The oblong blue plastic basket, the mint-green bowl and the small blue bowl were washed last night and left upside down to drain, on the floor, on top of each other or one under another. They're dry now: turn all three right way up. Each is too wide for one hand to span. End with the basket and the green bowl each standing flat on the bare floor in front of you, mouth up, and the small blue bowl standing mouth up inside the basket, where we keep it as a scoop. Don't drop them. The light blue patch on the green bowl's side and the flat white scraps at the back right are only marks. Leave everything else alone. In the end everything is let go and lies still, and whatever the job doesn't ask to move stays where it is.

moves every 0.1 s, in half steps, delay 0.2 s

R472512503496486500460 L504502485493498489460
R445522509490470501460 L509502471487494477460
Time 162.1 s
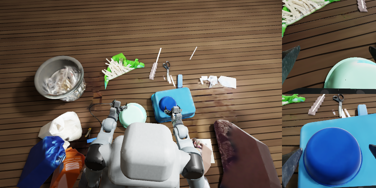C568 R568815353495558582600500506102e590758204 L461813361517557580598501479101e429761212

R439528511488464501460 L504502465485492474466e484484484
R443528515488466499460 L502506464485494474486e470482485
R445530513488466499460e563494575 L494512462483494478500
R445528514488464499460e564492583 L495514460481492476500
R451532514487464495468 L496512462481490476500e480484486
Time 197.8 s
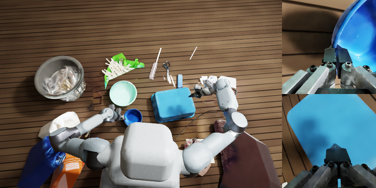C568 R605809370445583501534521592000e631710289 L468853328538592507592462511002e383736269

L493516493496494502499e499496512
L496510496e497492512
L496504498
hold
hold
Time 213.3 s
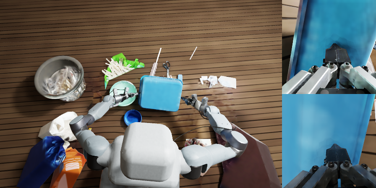C568 R592825375438552558578544545000e635725265 L502825385587530538544417466000e404749290

R480494498 L517492492
R480494498 L517492492
R480494500 L517492492
R480494500 L517492492
R480494498 L517492492
R480494498 L517492492
R480494500 L517492492
R480494500 L517492492
R480494498 L517492492
R480494498517484490500 L517492492519508506500
R480494500533470474500 L517492492538514514500
R480494500544462465500 L519490490550520518500
R482492504550458460500 L521488489557524521500
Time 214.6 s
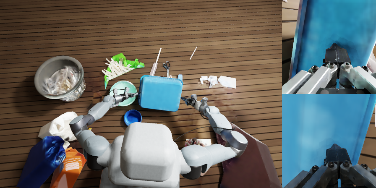C568 R592825375437552558578534553000e635724265 L502825385587531539547423457000e404749290

R484492500555454453500 L521488489563526523500
R484492502561450451500 L521486489570528526500
R480490502561448451500 L519492490572528528500
R480490504561448451500 L517490490570528526500e502500504
R480488504561450451500e497510494 L517492492568528526500e504502502
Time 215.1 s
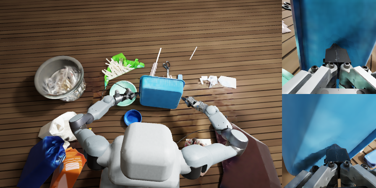C568 R592825375438553558549469581000e636723266 L502825385587530539547473416000e403746292

R480488504561450453500e497512490 L518490496570526526500
R478486505565448452500 L517490494570524526500
R478488503565446450500 L517490492570526526500
R478490503566446448500 L517490490570526526500
R478488503568444448500 L517486494569526524500e504506498
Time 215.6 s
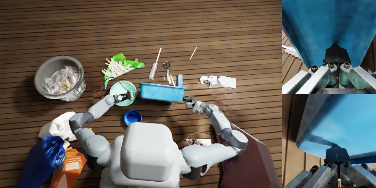C568 R592825375438553557486420559000e636723266 L502825384587531539524542413000e403745293

R478486501561448453500 L517488492563524523500e504506496
R480484504554454459500 L519486494557522520500
R482486504546462464500 L521488489548520516500
R482486502541468471500 L519486492542518513500
R480486500523480487500 L517488492523510505500
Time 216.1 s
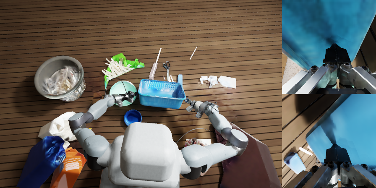C568 R591825375437553557433425496000e636722267 L502825384587531539492586450000e403745294

R478488501506492501500 L517488494506504497500
R480490502 L519488492
R480490500 L519490490
R480490500 L519490490
R480490500 L519490490
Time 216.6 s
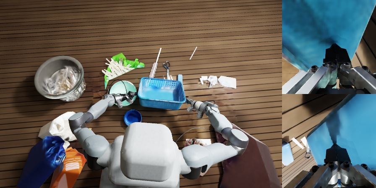C568 R591825375437552558427435480000e636722267 L502825385587530539485592463000e402744294

R480490500 L519490490
R480490500 L519490490
R480490500 L519490490
R480490500 L519490490
R480490500 L519490490
R480490500 L519490490
R480490500 L519490490
R489500479511488493500 L529500470513510505500
R501512456520480484500 L539510453524514515500
R505524441522478481500 L545518440526516517500
R505530439522480481500 L545520438526518515500
R503532441522478481500 L543526441526518515500
R503538441522478479500 L544530443524518517500
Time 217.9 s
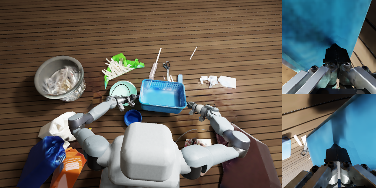C568 R595829367438553558422449463000e637721264 L506830378585536538470593480000e402744293

R508546447520478480500 L546534444524518517500
R510552446520480480500 L550538444524520515500
R498532468511488491500 L538522459513514507500
R495538470509488493500 L532526464511514509500
R493544471515482488500 L532536466518516514500
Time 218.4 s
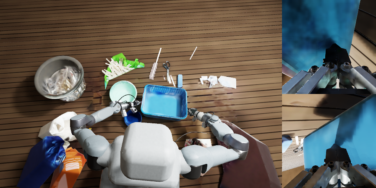C568 R600839355440555558422474443000e637723261 L511841367583544535451587506000e403746293

R494544466509486489500 L534530466513514509500
R493538477505490493500 L531524472509512505500
R488536485507490495500e479540494 L526526479509512507500
R488538483505490495500e479540492 L526526479507512507500
R488528487504494498500 L526518483507510505500
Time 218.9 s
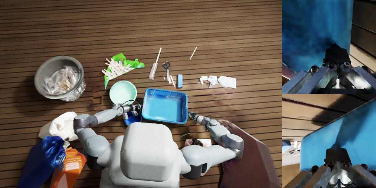C568 R603849349440556557425487435000e634728262 L514851362580550533442579520000e407748294

R487514493504494500500 L525506487504506502500
R484512498 L523504489502506500500
R484514498 L521504491
R482514498 L521504491500504500500
R483514496e485524494 L521504491500506500500
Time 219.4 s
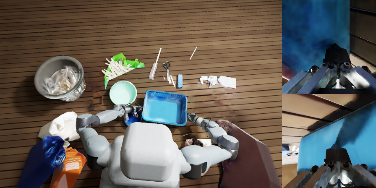C568 R603855347440556557427491432000e630735262 L515857360578554531438574526000e410750295

R484514498500496502500e485524492 L521504491500506500500
R484514500 L521502491
R484508500 L521498491500504498500
R483502496 L521494491
R483498496 L521492489
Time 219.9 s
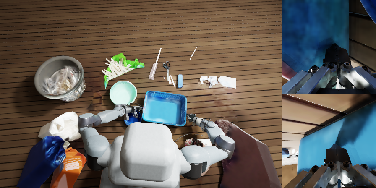C568 R603859347440557557427491432000e627739262 L515860361577556530436572527000e412751296

R482498498 L521492489
R482498498 L521492489
R482496498 L521492489
R482496498 L521492489
R484498498 L521492489
R484498498 L521492489
R482498498 L521492489
R482496498 L519492490
R482496498 L519492490
R482498498 L519492490
R482498498 L519492490
R498500496 L503494492
R513502494 L489496495
R532498494 L470492500
R552490494 L454490505
R554470494 L452474506
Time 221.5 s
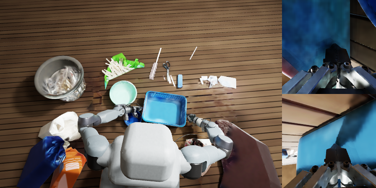C568 R604860346438555556429490431000e626740262 L514860360578555529438573528000e411750296

R543456493 L466456500
R529422489 L481422496
R514398486e565410438 L485396494
R506388485e557406437 L494382497
R499388494 L499382494
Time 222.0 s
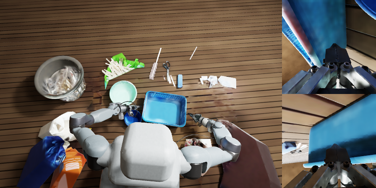C568 R614848344439556556428491431000e633732258 L504849360577556529437573527000e401742294

R494434497 L505428495
R496478496 L506472497
R495502495 L502500496
R504502496 L496502498
R506502497 L496502498
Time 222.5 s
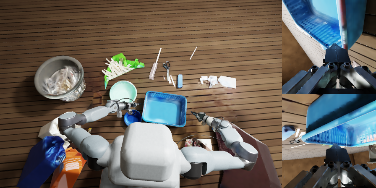C568 R614831343438555556428491431000e641717249 L504831360578555529438573528000e391733292

R506502497 L496502498
R506502497 L496502498
R504500498
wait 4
L476512487491506507537
L451526474482512516537
L459516493489506511530
L461514495489506513511
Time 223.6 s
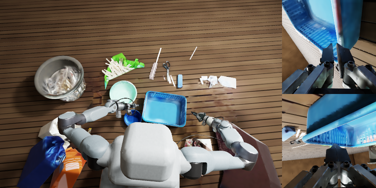C568 R614831343439556556428491431000e641717249 L501834356577559523437573526017e390732292

L453524475482510518500
L459514493489506513500
L459516493492506515500
L449526478486510520500
L458518489492506515500
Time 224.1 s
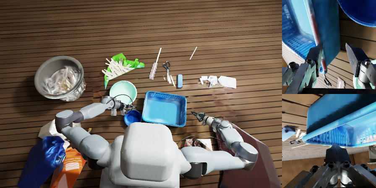C568 R614831343439556556428491431000e641717249 L490839351570571510429567523037e388727294

L456518489494504517500
L447526476491508523500
L460518485492506517500e502480520
L462516488494506517500e503478522
L454522483494508521500
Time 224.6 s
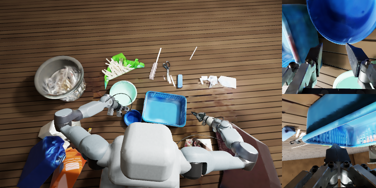C568 R614831343439556556428491431000e641717249 L478845345557582498420556521037e388725295

L458520483496506519500
L479508492499502510500
L483506494499502508500e502480518
L479508492499502508500e505476522
L477510493499504510500
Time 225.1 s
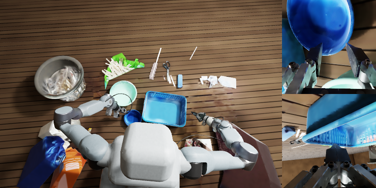C568 R614831343439556556428491431000e641717249 L469849341546589492414546523037e388722298

L483508494499504508500
L489504495501502506500
L490504497501502506500
L489504495501502506500e506480519
L490504497e509478525
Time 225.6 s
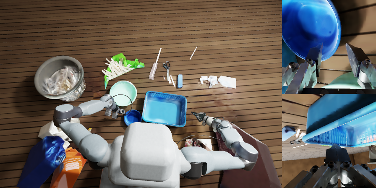C568 R614831343439556556428491431000e641717249 L464852339539592491412540524037e389719301

L490504497501502506500
L494502499
L502498502
L502498504
L502498504
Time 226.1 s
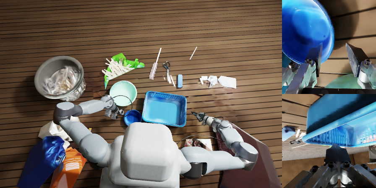C568 R614831343439556556428491431000e641717249 L461853338535593490410537525037e389716304

L502498504
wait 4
L510528499
L520556496
L521562489
L511554491
